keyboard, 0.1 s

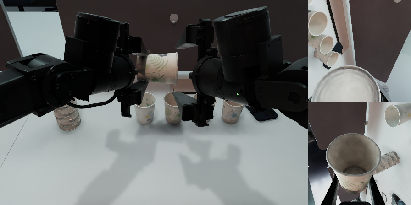R 45 267 402, -43 42 80, -1 88 -47, 86. L -20 297 456, 44 43 79, 1 -88 47, 56. Camera 583, 0 65 76, 100 0 0

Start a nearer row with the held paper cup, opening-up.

L> r1 x6
